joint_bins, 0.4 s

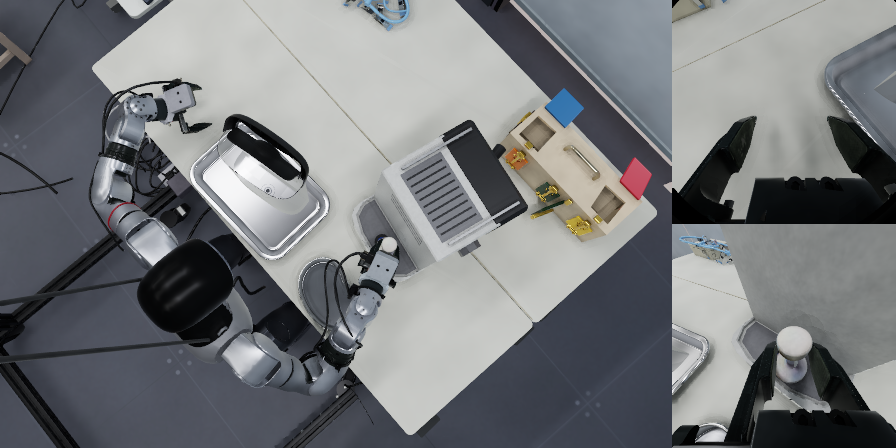R joints -19 -34 -7 -27 37 61 9, 344 -152 100, 83 37 -41, 40 -92 -2, 32. L joints 4 59 28 19 -17 18 -61, 256 374 55, 72 -25 -65, -43 -89 -13, 82. Camera 163 -183 1356, 10 11 -99, 74 -67 0

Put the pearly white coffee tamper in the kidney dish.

129 129 129 129 126 127 129 0 128 128 128 128 128 128 128 255
